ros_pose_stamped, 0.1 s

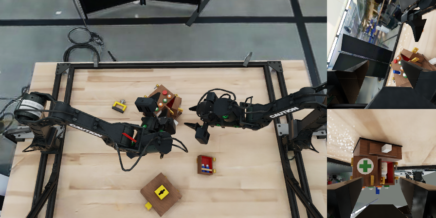R 85 -71 97, 28 82 -50, -95 32 0, 59. L 89 34 203, 91 -36 -21, -32 -29 -90, 77. Camera -309 19 1022, 42 1 -91, -1 -100 -1
right_pose: {position: {x: 0.0850, y: -0.0712, z: 0.0968}, orientation: {x: -0.505, y: 0.705, z: 0.291, w: 0.404}}
right_gripper: {position: 0.0591}
left_pose: {position: {x: 0.0895, y: 0.0340, z: 0.2033}, orientation: {x: -0.555, y: 0.543, z: -0.582, w: 0.241}}
left_gripper: {position: 0.0767}

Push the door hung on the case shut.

right_pose: {position: {x: 0.0825, y: -0.0543, z: 0.0772}, orientation: {x: -0.496, y: 0.692, z: 0.309, w: 0.424}}
right_gripper: {position: 0.0580}
left_pose: {position: {x: 0.0894, y: 0.0340, z: 0.2035}, orientation: {x: -0.555, y: 0.543, z: -0.582, w: 0.240}}
left_gripper: {position: 0.0778}
